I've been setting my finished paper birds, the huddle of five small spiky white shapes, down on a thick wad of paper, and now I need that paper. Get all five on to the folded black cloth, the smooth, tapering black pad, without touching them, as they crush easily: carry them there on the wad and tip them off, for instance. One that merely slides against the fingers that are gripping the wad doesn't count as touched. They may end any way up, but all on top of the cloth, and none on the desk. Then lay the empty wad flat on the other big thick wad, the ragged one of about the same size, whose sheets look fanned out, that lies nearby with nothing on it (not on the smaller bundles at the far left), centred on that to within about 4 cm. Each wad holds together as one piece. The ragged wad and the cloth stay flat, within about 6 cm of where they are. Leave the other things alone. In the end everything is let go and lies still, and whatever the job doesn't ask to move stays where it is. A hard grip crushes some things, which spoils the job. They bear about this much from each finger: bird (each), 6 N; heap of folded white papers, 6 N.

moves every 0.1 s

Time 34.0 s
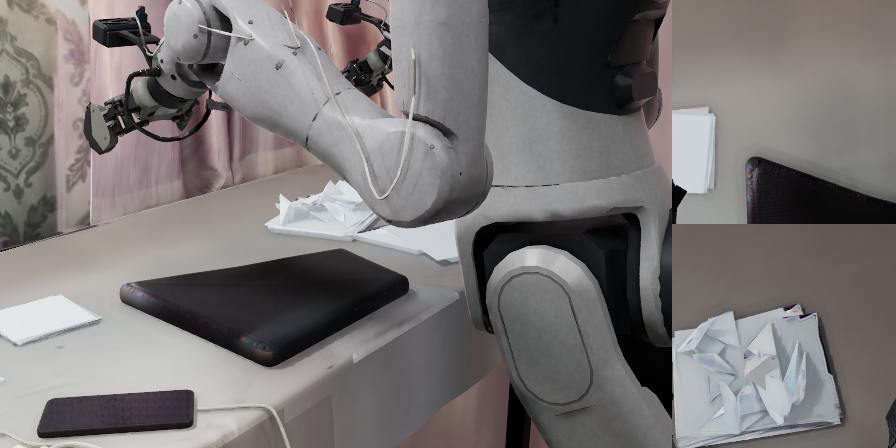C517 R500558633429559538547500588121e605553571 L431557539445560558572499569121e522549456

R501505503495498497485
R502510505491495495485
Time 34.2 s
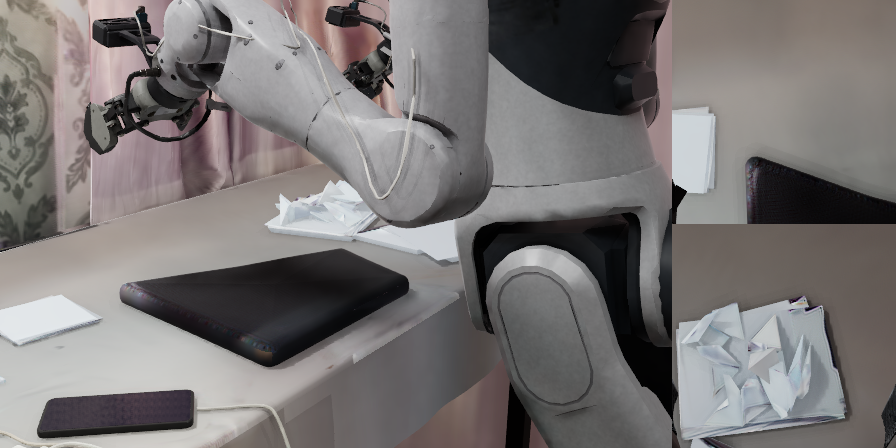C517 R500560632430563533545503589113e604553573 L431557539445560558572499569121e522549456

R504512512489494494470
R505515515488494493478
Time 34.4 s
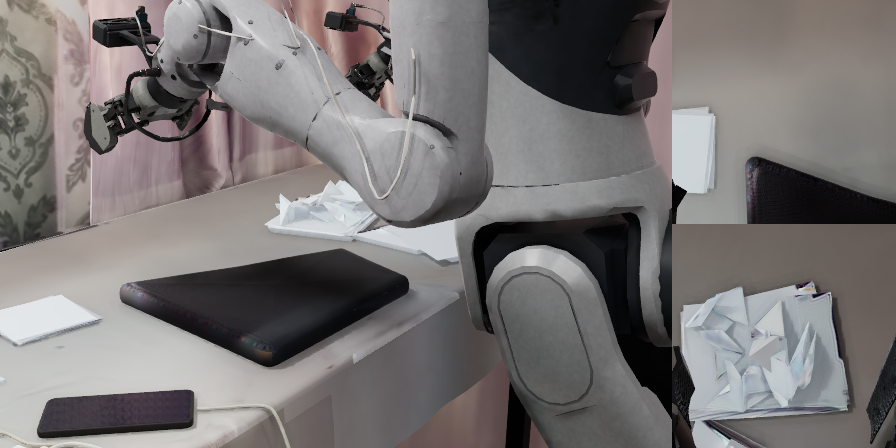C517 R501563634432569523540509591095e602553577 L431557539445560558572499569121e522549456

R505516518488494493467
R505518518487494493477e499489542
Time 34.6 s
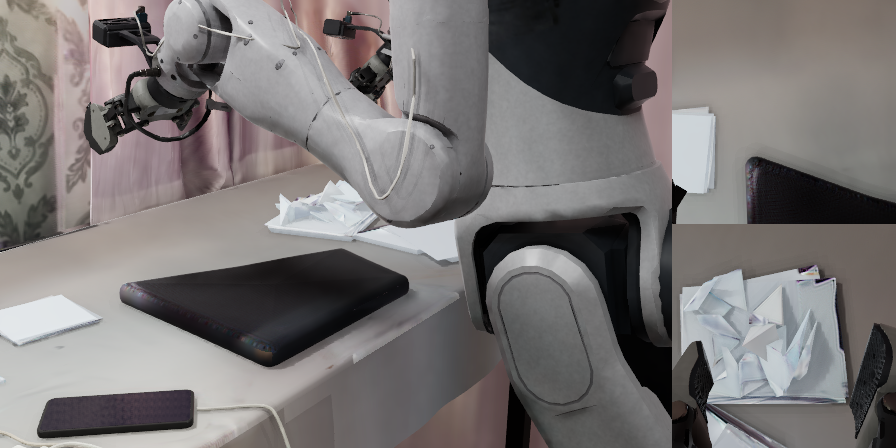C517 R502566636434574512536517592075e600551584 L431557539445560558572499569121e522549456

R506521519487494492465e504485546
R509524521489493491476
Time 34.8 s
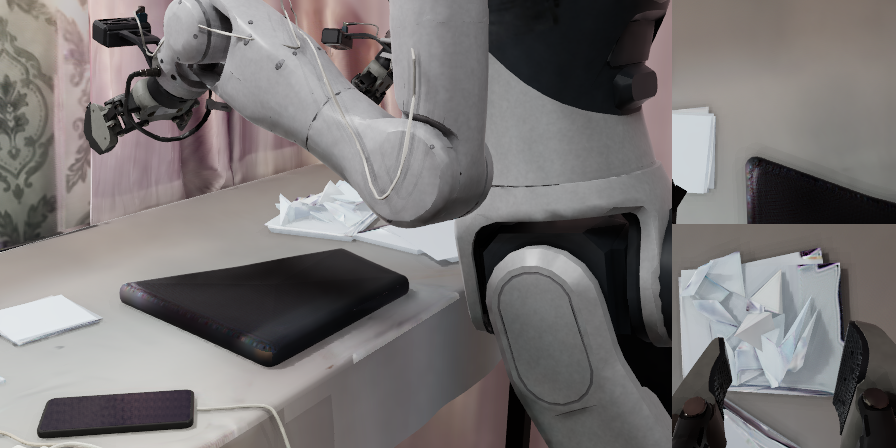C517 R504571639438579502532524592054e600549592 L431557539445560558572499569121e522549456

R507526518488493492467
R506528516487494492478e494482536
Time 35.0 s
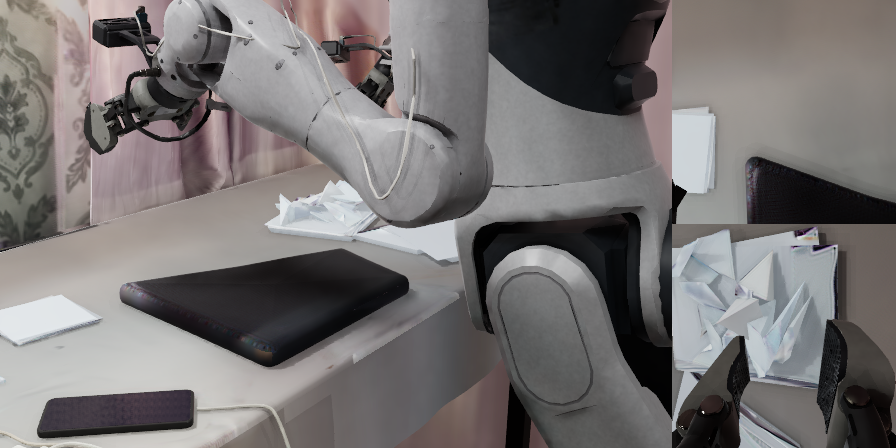C517 R505576642442581491529531591034e598546598 L431557539445560558572499569121e522549456

R504531513487494492487e495480536
R506531513490495492500
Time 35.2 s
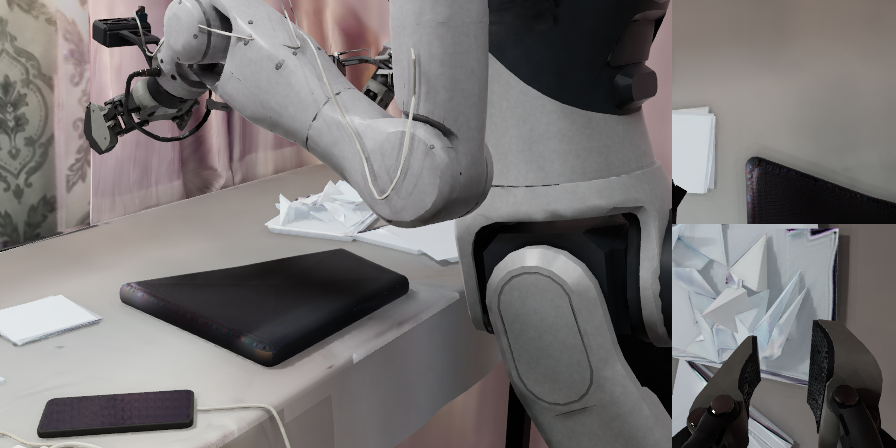C517 R506583644448583481527537589027e597542605 L431557539445560558572499569121e522549456

R504523508492497494500
R501518502494497497500e496488516
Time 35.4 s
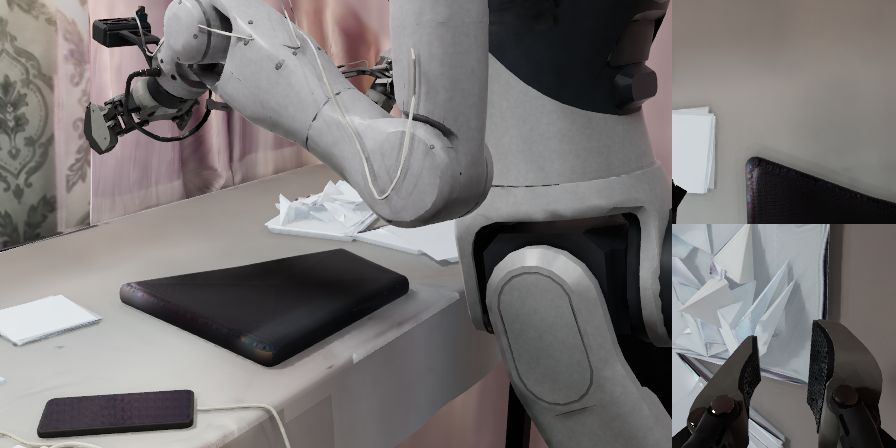C517 R506587645451583475526541587027e595540608 L431557539445560558572499569121e522549456

R499516499496498498500e501488516
R503516501497498497500
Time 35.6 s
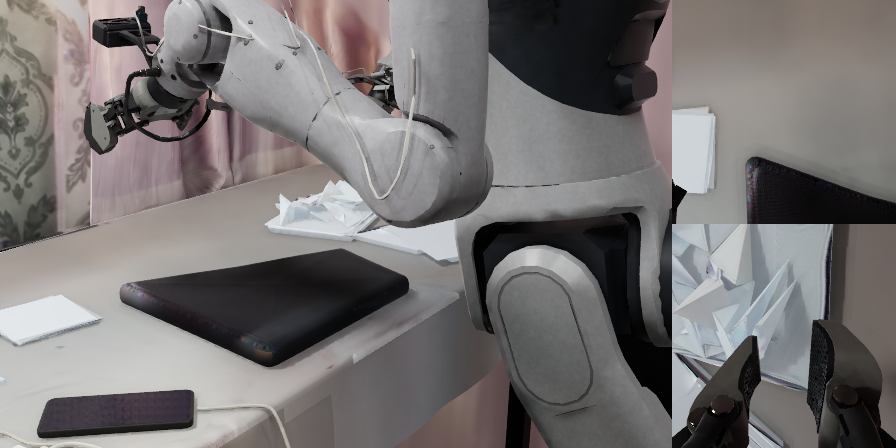C517 R506590645452583472525543587027e595538610 L431557539445560558572499569121e522549456

R501512500497498498500
R499509500
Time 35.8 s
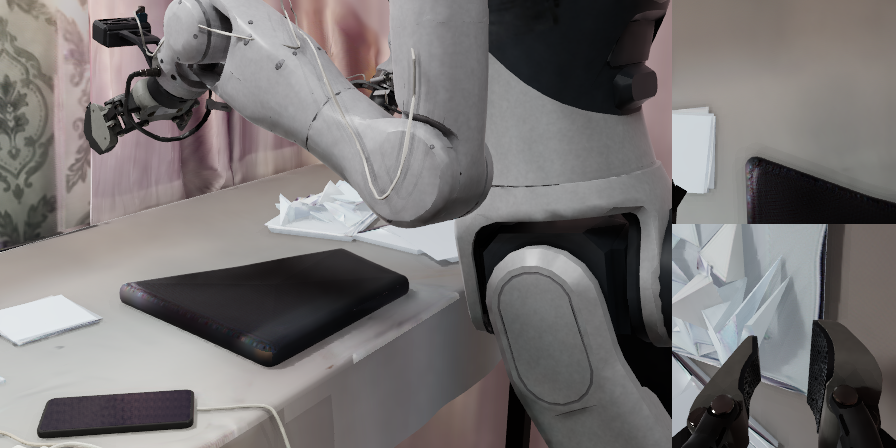C517 R507593645454584470525544586027e594537611 L431557539445560558572499569121e522549456

R498508498498499499500e503490511
R499507498e504488514
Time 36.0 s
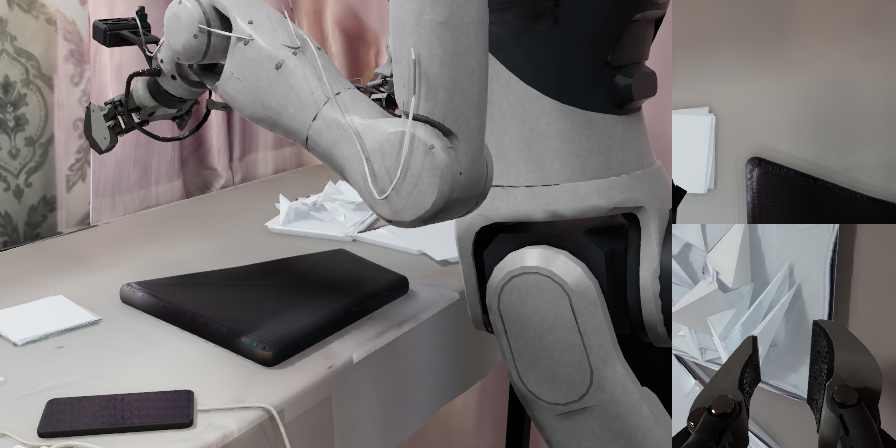C517 R506594644454583468524546586027e594536613 L431557539445560558572499569121e522549456

R504508503500499497500
R502507501499499498500
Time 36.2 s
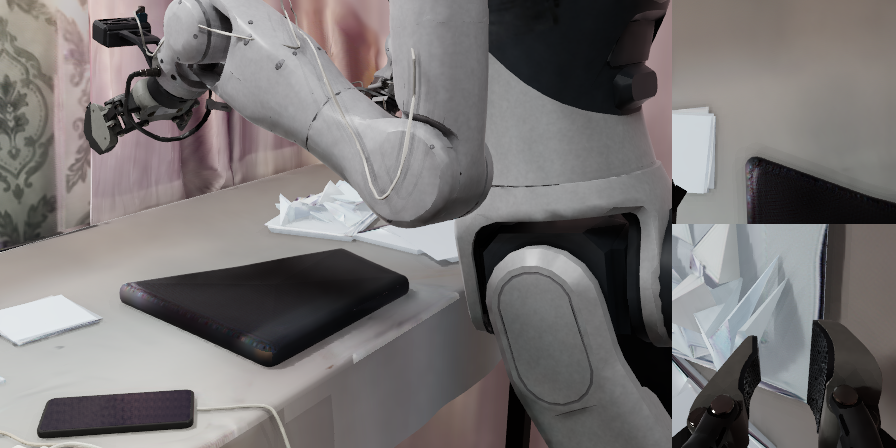C517 R506596644455584468524546586027e594535614 L431557539445560558572499569121e522549456

R499505499
R499503499e500494506
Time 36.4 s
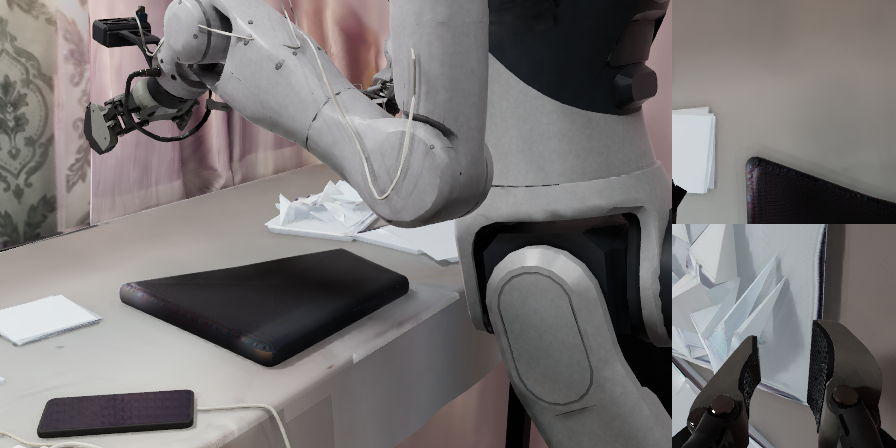C517 R506597644456583467524546585027e594534615 L431557539445560558572499569121e522549456

Re502494506
R502501502
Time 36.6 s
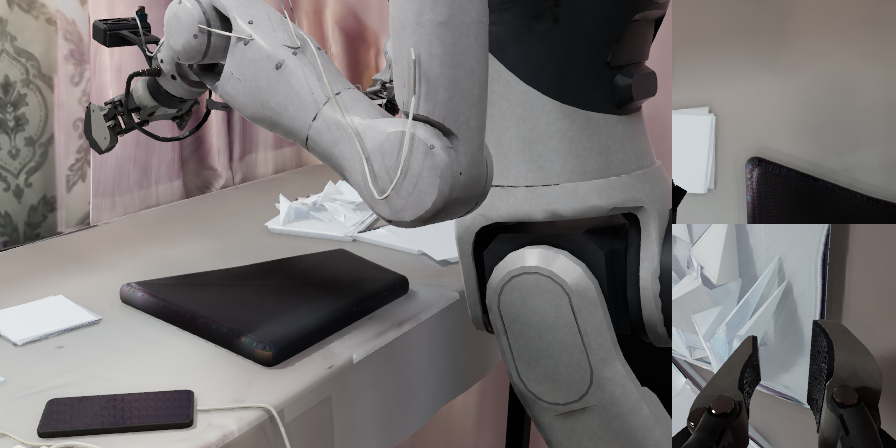C517 R506597644456584467524546585027e594533616 L431557539445560558572499569121e522549456

hold
hold
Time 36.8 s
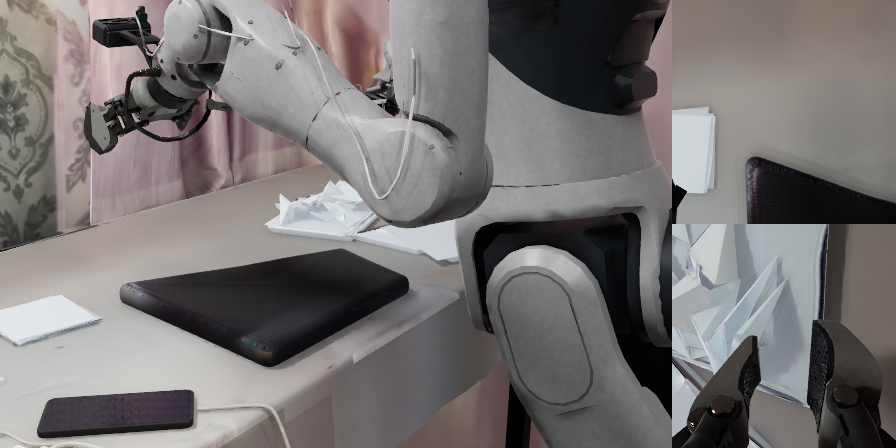C517 R506597644456584467524546585027e594533616 L431557539445560558572499569121e522549456

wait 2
R500503500
R500505500
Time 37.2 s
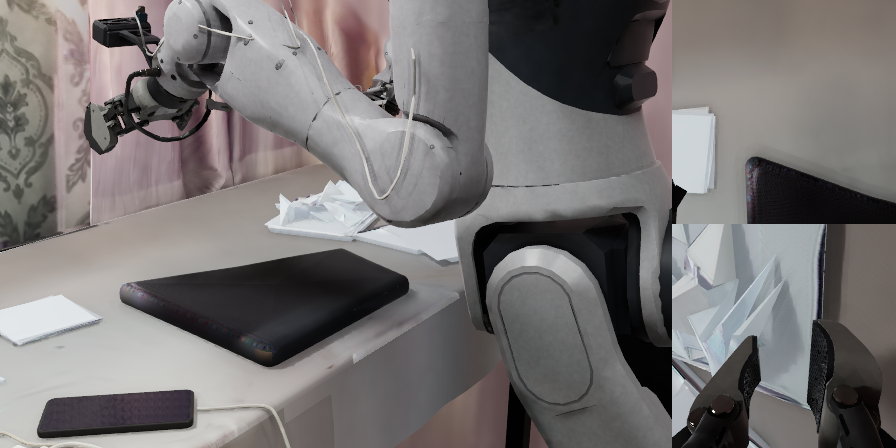C517 R506597644456584467524546585027e594533616 L431557539445560558572499569121e522549456

R500506500
R500507500e500495505
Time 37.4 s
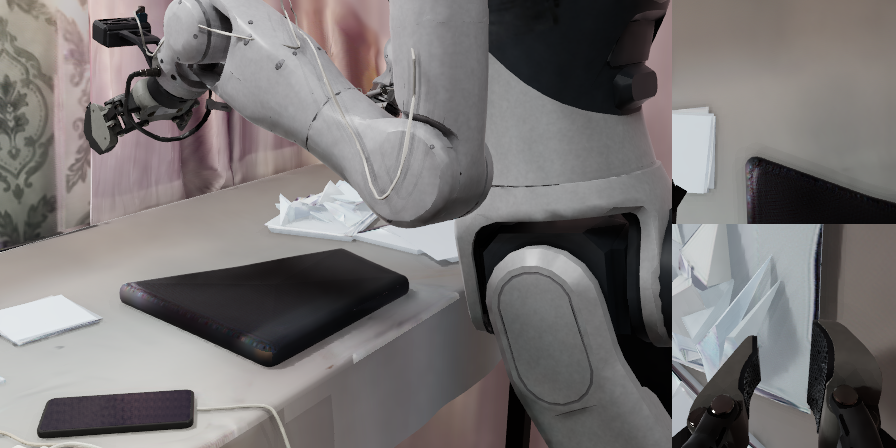C517 R506599644455583467524546585027e594533616 L431557539445560558572499569121e522549456

R500507500e500494506
R502506501
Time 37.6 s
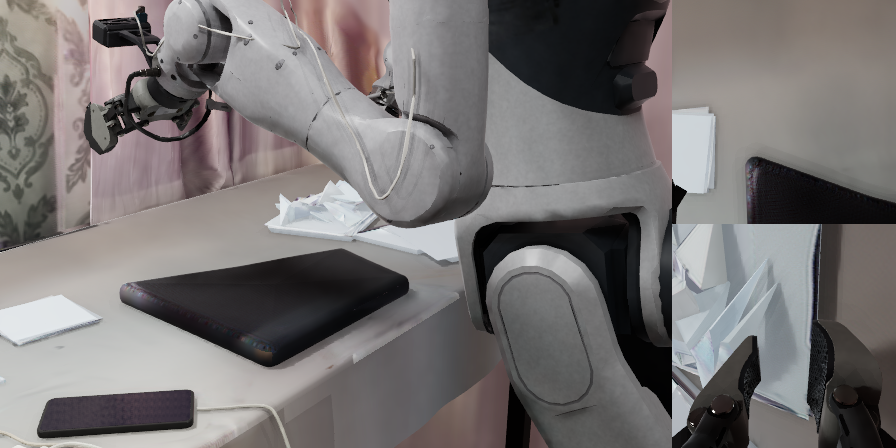C517 R506600644456584467524546585027e594532617 L431557539445560558572499569121e522549456

R500506500
R500506500
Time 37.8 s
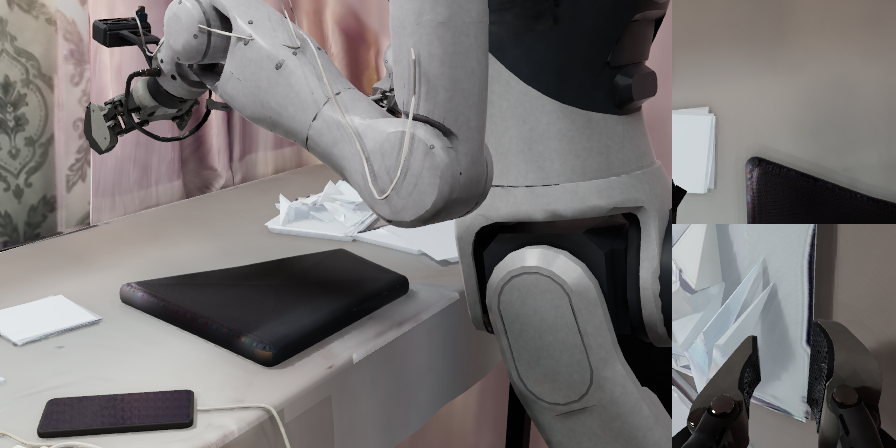C517 R506601644456584467524546585027e594532617 L431557539445560558572499569121e522549456

R500507500
R500507500
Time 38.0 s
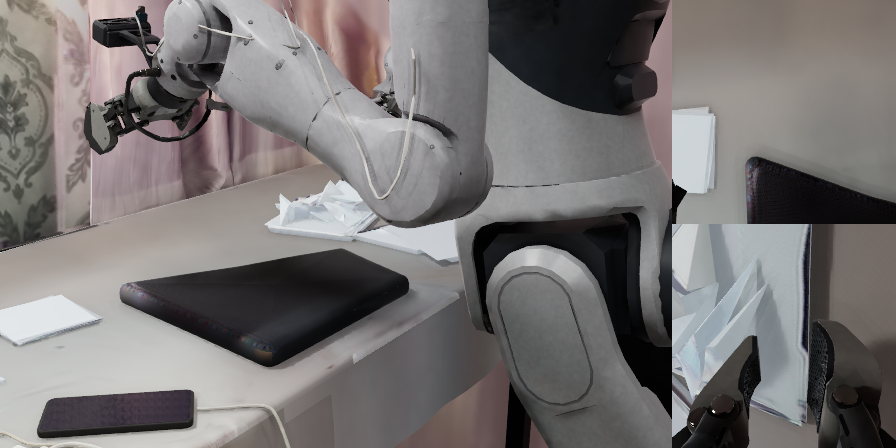C517 R506603644456584467524546585027e593532617 L431557539445560558572499569121e522549456

R499507499e498496504
R499506499e498495505
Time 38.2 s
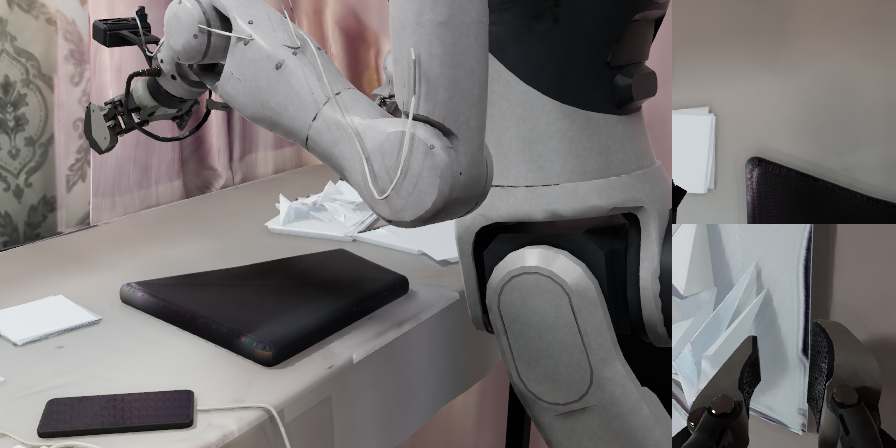C517 R506604644456583467524546585027e593532617 L431557539445560558572499569121e522549456

R502506501
R501506501
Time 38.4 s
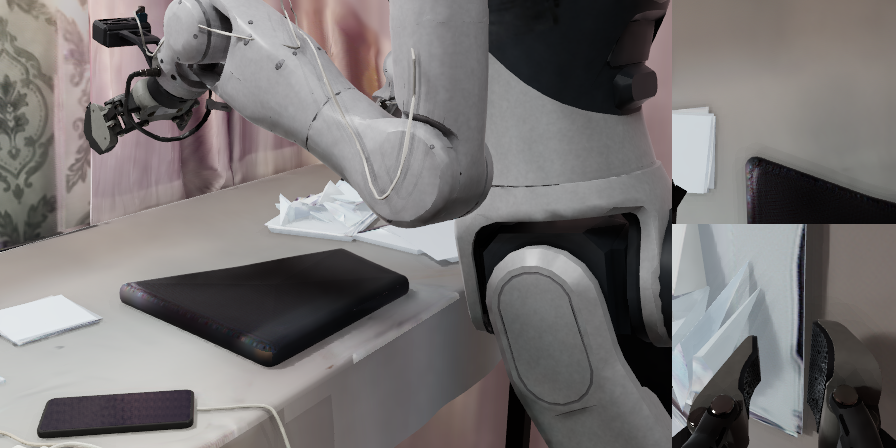C517 R506605644456584467524546585027e593532618 L431557539445560558572499569121e522549456

R500506500
R499506499
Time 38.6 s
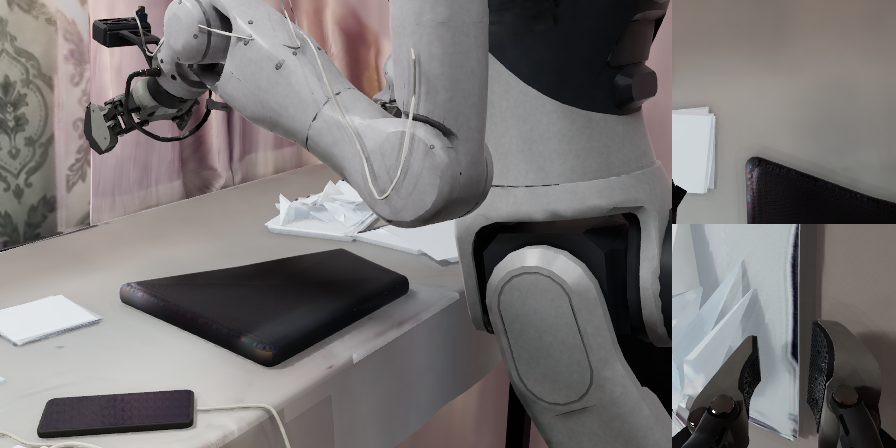C517 R506606644456584467524546585027e593532617 L431557539445560558572499569121e522549456

R499505500
R500504500
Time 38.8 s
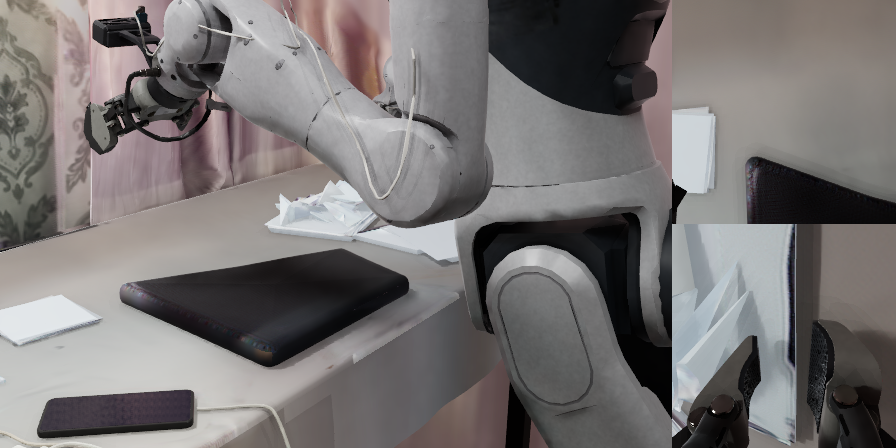C517 R506607644456584467524546585027e592532617 L431557539445560558572499569121e522549456

R500504500
R500505499
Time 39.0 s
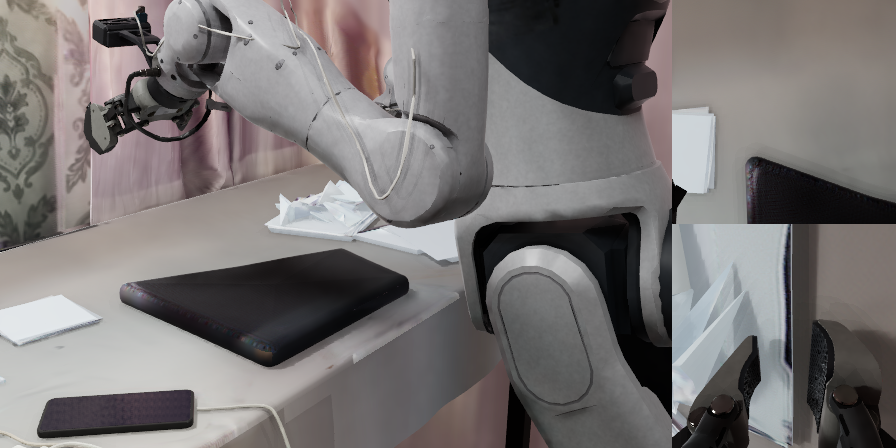C517 R506608644456584467524546585027e592532617 L431557539445560558572499569121e522549456

R499505499
R499504499
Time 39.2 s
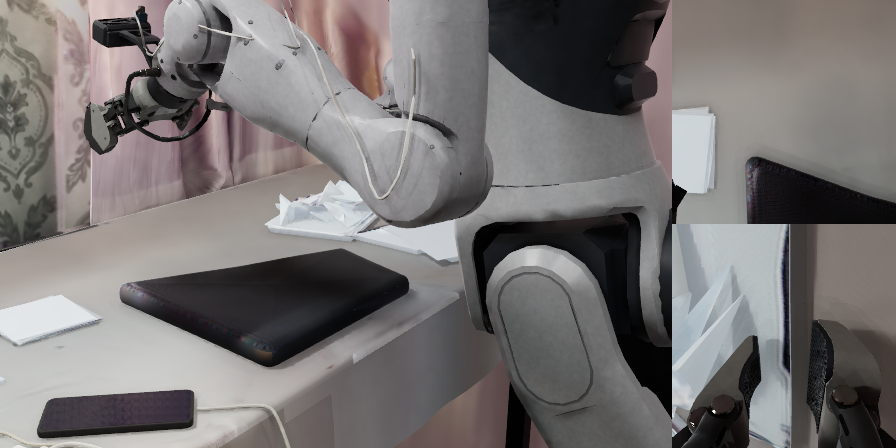C517 R506608645455583468524546585026e591532617 L431557539445560558572499569121e522549456

R500500500
R500500500
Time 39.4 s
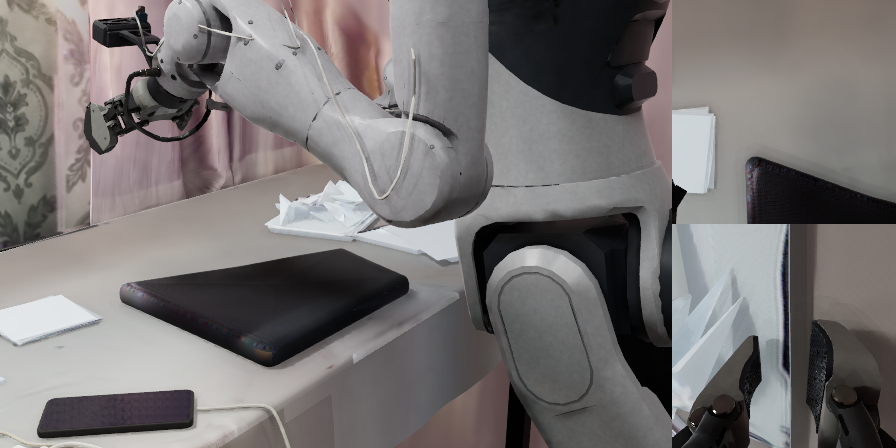C517 R506608645455583467524546585026e591532617 L431557539445560558572499569121e522549456

hold
hold
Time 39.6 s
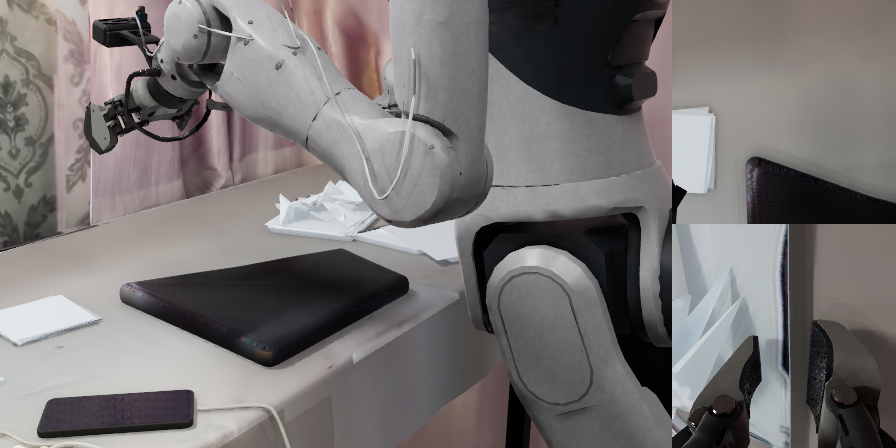C517 R506608645456583467524546585026e591532617 L431557539445560558572499569121e522549456

hold
hold
R504501495
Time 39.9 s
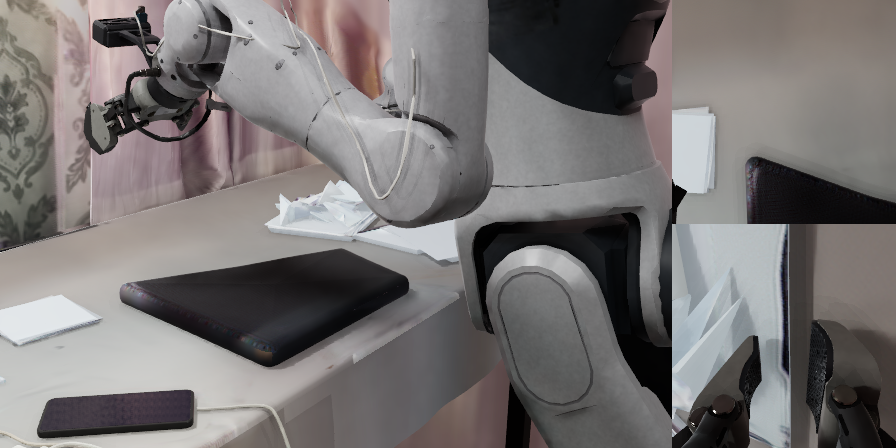C517 R506608644456584467524546585026e591532617 L431557539445560558572499569121e522549456

R507501490
R505501489
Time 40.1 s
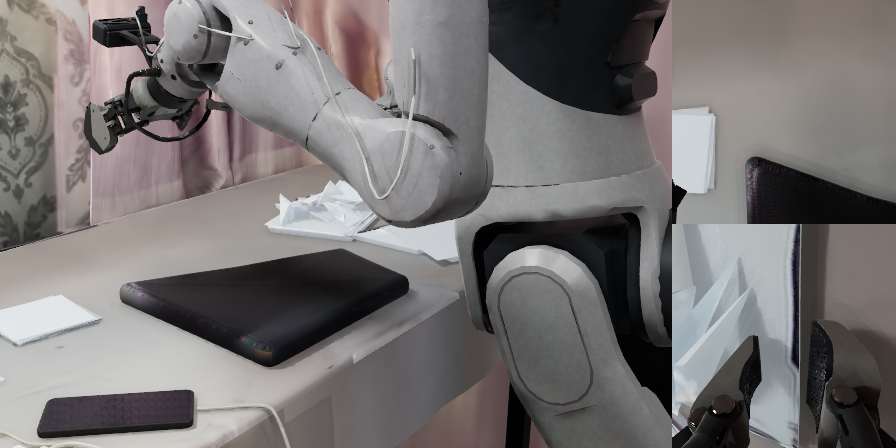C517 R507608643456584468524546586026e593532617 L431557539445560558572499569121e522549456

R501501490
R500500493499500500475
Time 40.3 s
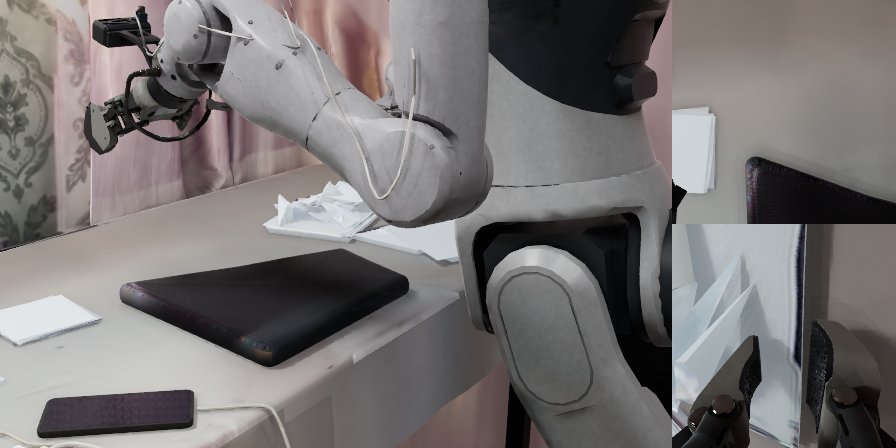C517 R507608641456584467524546585021e594533616 L431557539445560558572499569121e522549456

R501500496499500500475
R500500499499500500486
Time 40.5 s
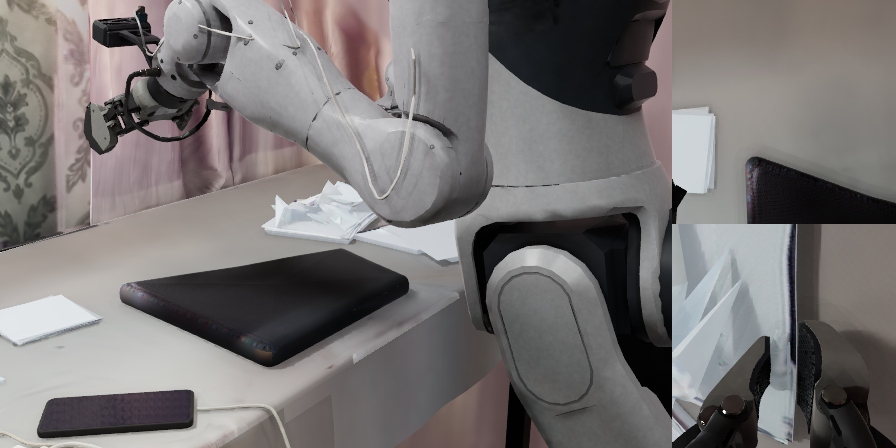C517 R507608641456583467524546585014e595533616 L431557539445560558572499569121e522549456

R500501499499500500488
R500501499500500500488
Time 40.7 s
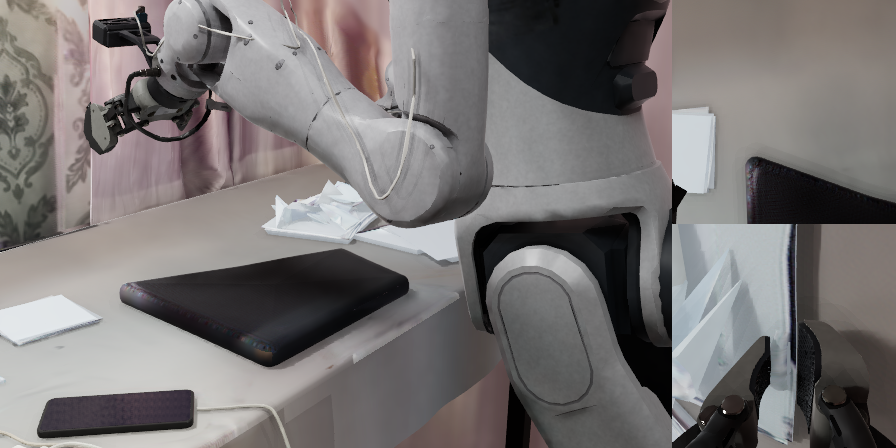C517 R507608641456583467524547585014e594533616 L431557539445560558572499569121e522549456

R500500499500500500488
R501495499498500501490
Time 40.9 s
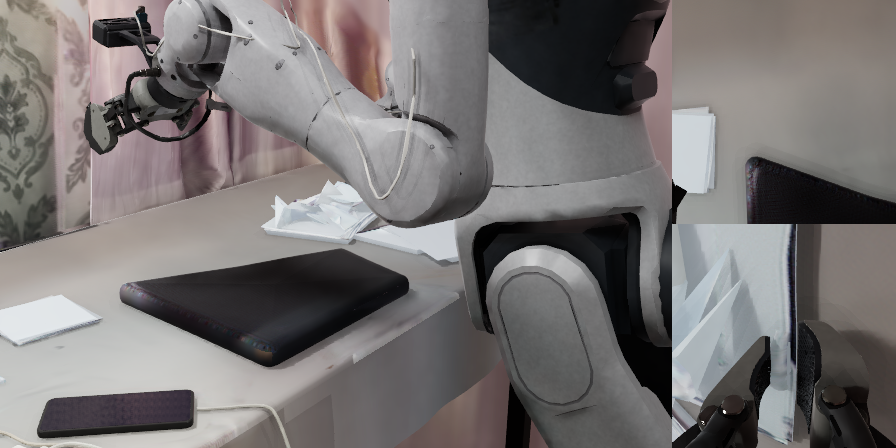C517 R507608640456583466524547585014e595533616 L431557539445560558572499569121e522549456

R501490500496500501490
R500481502494500502490
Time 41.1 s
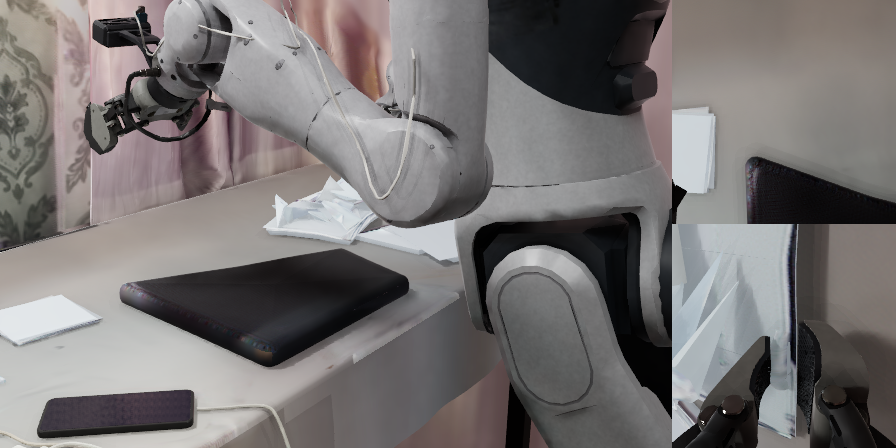C517 R508606639456582463523551583014e595533617 L431557539445560558572499569121e522549456

R498474502492501503490
R498472504491501504490
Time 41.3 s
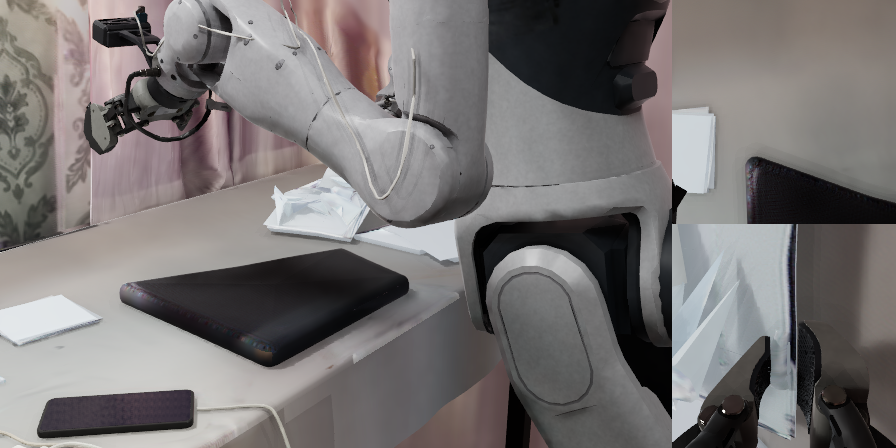C517 R507601639454578458523557579014e594532617 L431557539445560558572499569121e522549456

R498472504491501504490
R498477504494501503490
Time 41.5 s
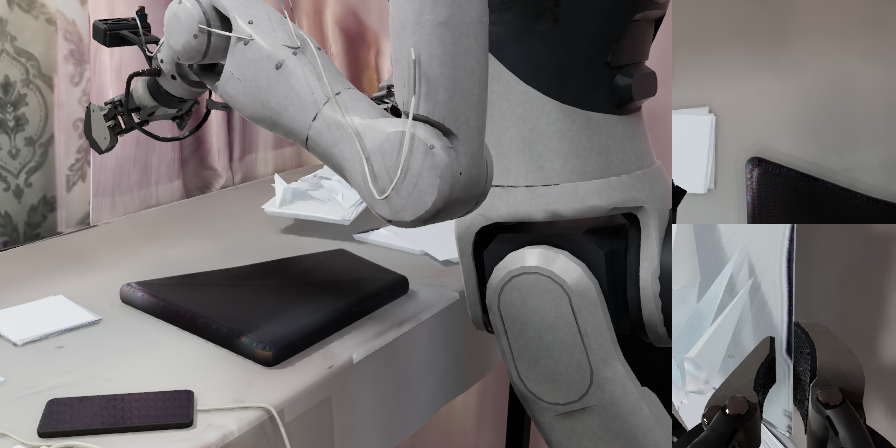C517 R507596639452574453522562576005e594531618 L431557539445560558572499569121e522549456

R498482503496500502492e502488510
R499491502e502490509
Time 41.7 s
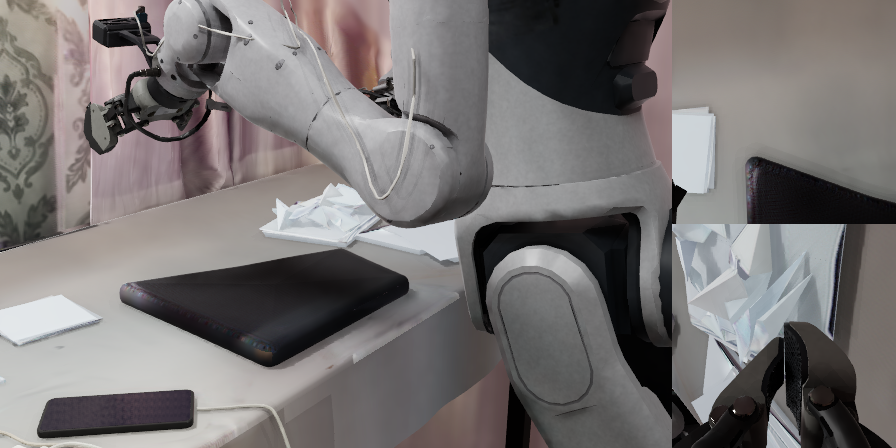C517 R507593639451572451520564574000e594529620 L431557539445560558572499569121e522549456

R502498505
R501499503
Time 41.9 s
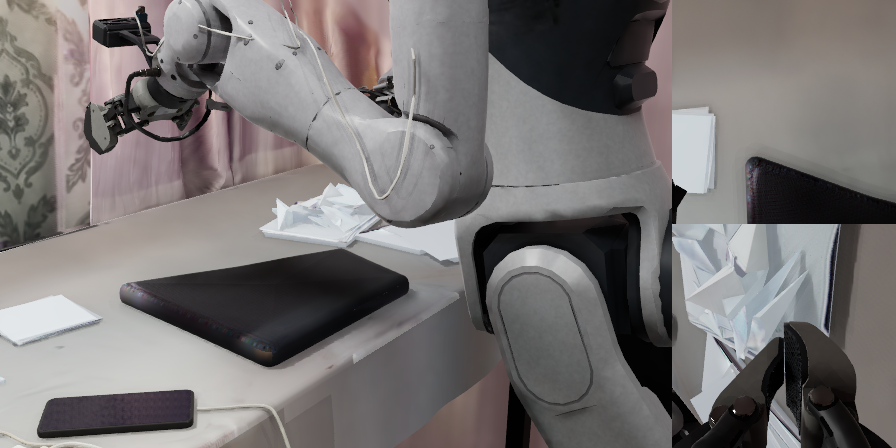C517 R507593640452572451521564574000e595528621 L431557539445560558572499569121e522549456

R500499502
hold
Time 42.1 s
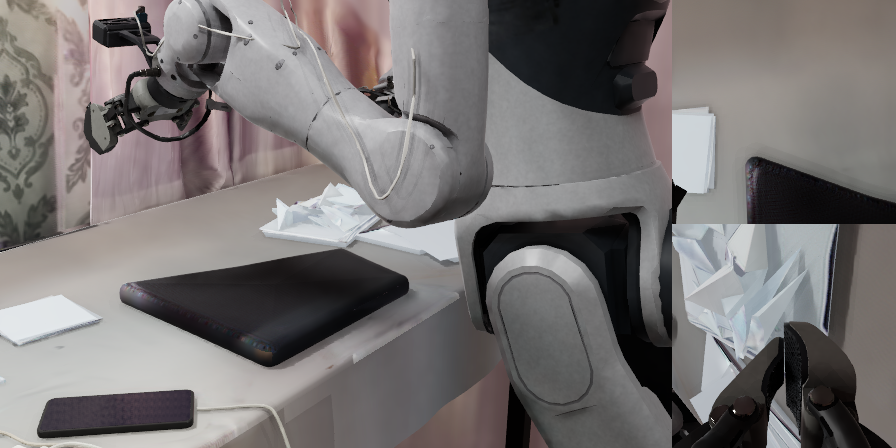C517 R507593640452572451521564574000e595528621 L431557539445560558572499569121e522549456

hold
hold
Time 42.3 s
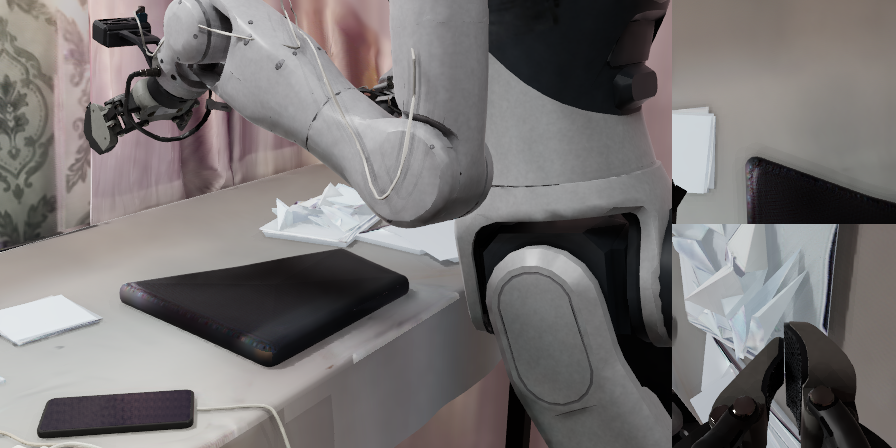C517 R507593640451572451521564574000e595528621 L431557539445560558572499569121e522549456

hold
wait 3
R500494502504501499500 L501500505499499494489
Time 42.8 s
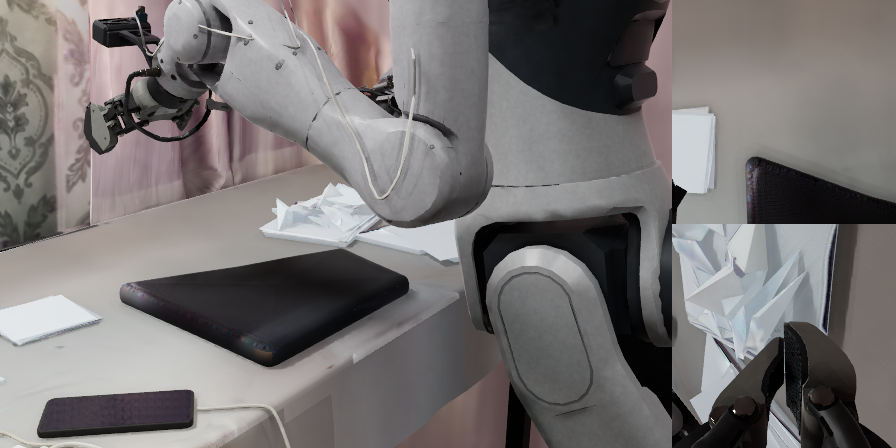C517 R507592640451573452521563574000e595528621 L431557539446562558572498570119e521549457

R501488504507502498500 L503500511497499487489
R504481507512502497514 L505498519497499484480
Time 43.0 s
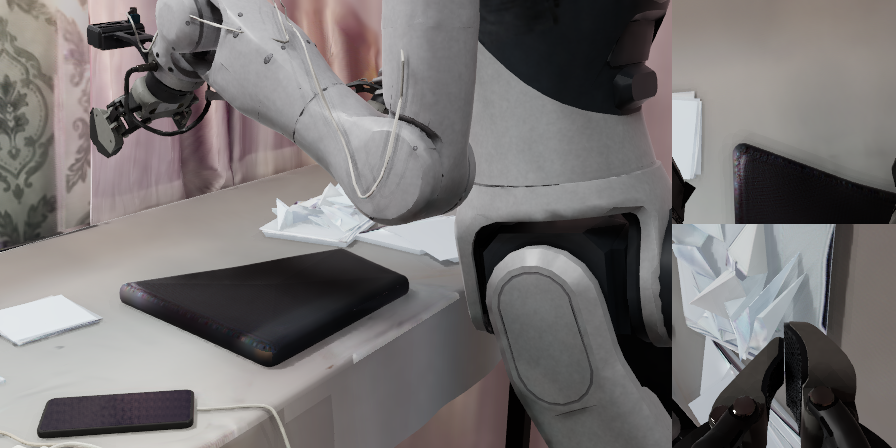C517 R507590641452577457524558578001e599527621 L432558541453569555570492571109e517549462

R506478510516502496505 L507498521497499483486
R507475513518502495530e525480511 L512501524497499483478e470496523
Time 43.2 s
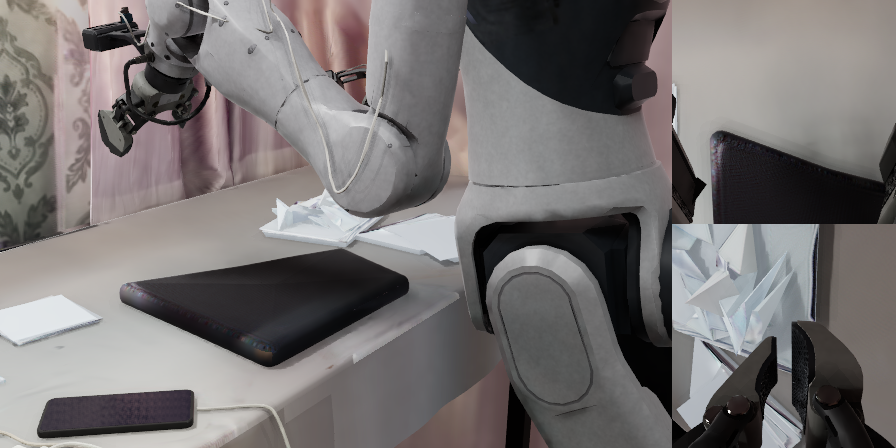C517 R508585644453582468528548583010e603524623 L435558545462576553568484572097e510548467

R509475515518503495526e522478511 L515504525497499483485e446487489
R511476519518502495540 L520508525496500483476
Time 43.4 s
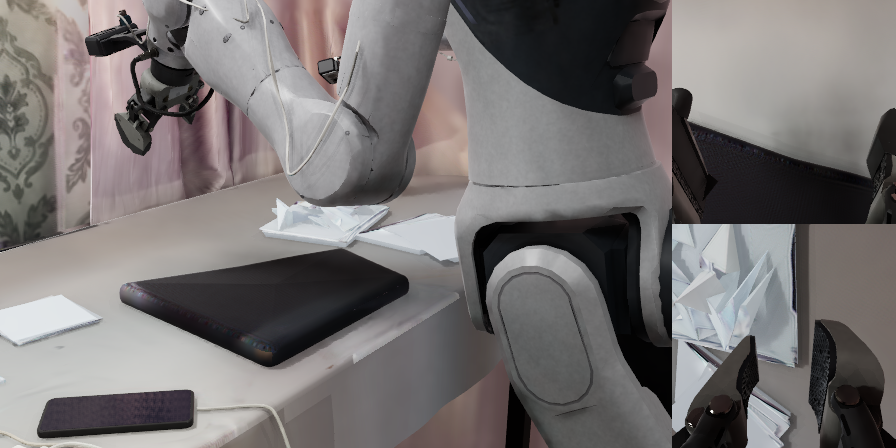C517 R510580647456587480532536588034e607520625 L439559551472581552564475573083e500546465

R510477520517502495540 L520512521494500484483
R506487511510501497534 L512508514496501491490
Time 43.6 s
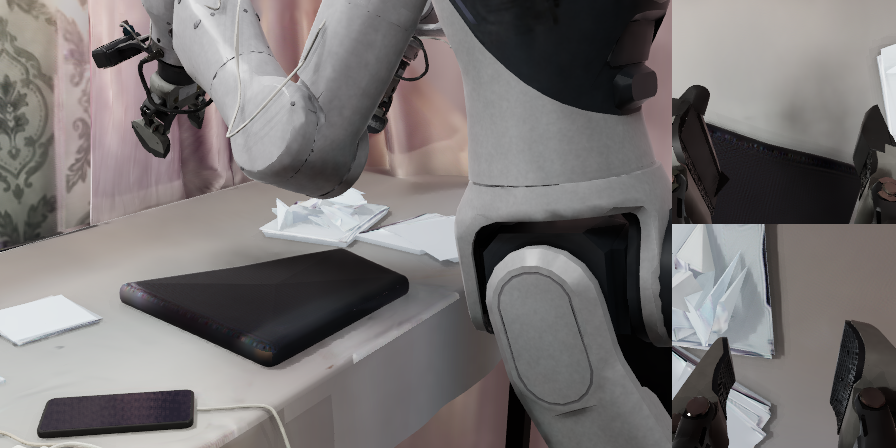C517 R511576651458590490534526590062e610518626 L443561555481585549561471574071e490542462

R504491507506500499533 L513508513497501493483
R505492510507501498521 L521512518497499488484e478487505
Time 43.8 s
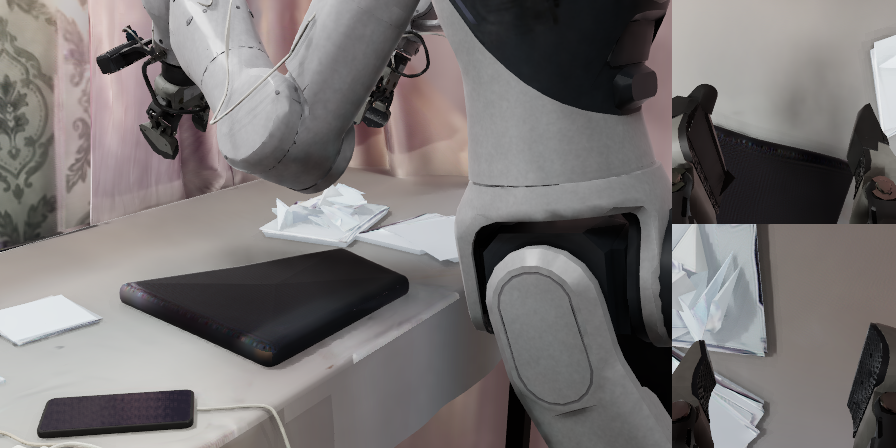C517 R512575653459591494535522591082e611517626 L446563558487587548558468575061e486540463

R505492510507501498511 L521512518497500489490e479488506
R503494506505501499500 L518512517497500491480
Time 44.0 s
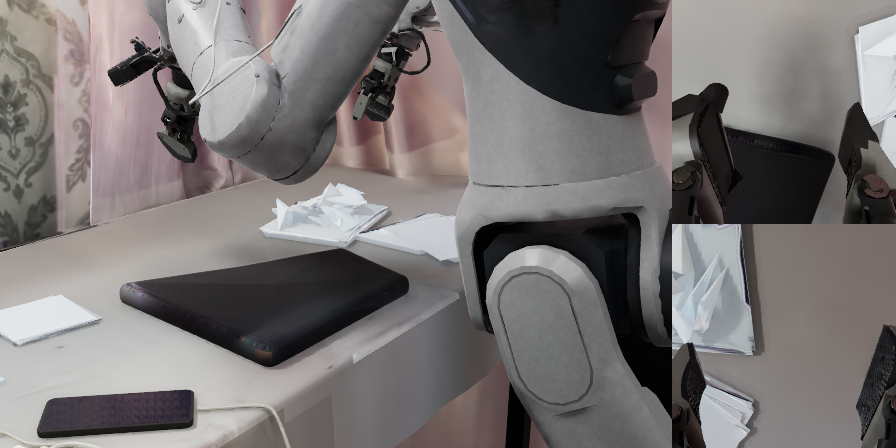C517 R513573655460592498536517592088e611515627 L450566562493589546556465575052e483538465

R503496504503501499500e503491504 L522514519497499489482
R503497504503500499500e503491504 L527515521497500488488
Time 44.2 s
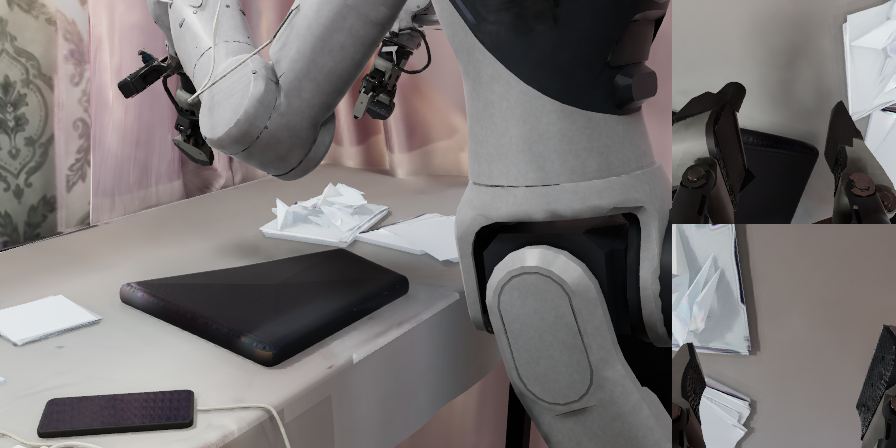C517 R514573655461592500536516592088e612514627 L455569565500590544552462577039e482537468

R502497503 L527516521498499490484e496497514
L527517521499498492486e498498511
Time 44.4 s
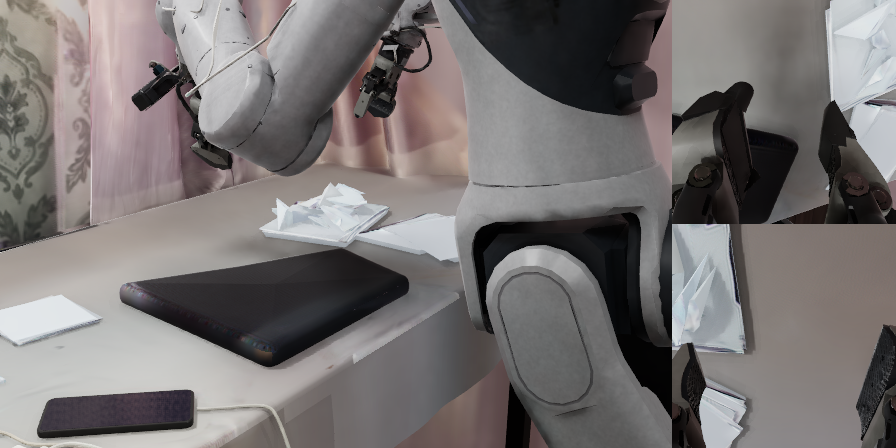C517 R514572656461592501536514592088e612513628 L461572570506590543548459578030e482537471

L526518519499499493491
L517511512499500495500
